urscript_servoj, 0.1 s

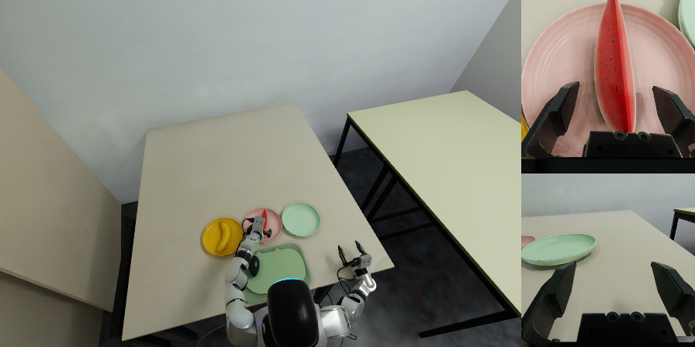R joints -11 -32 -36 63 31 -32 67, 310 -338 67, 98 19 11, 20 -98 -7, 82. L joints -61 16 -48 51 -56 31 3, 453 44 29, 71 -29 -64, -38 -93 0, 80. Camera -94 65 1091, 65 -3 -76, -8 -100 -3
servoj([-0.2002, -0.5668, -0.6230, 1.0982, 0.5387, -0.5585, 1.1693]) # right
rq_move(0) # right
servoj([-1.0666, 0.2808, -0.8453, 0.8864, -0.9793, 0.5424, 0.0567]) # left
rq_move(4) # left

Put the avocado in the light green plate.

servoj([-1.0634, 0.4059, -0.7813, 0.6071, -1.0800, 0.7281, 0.1952]) # left
rq_move(0) # left
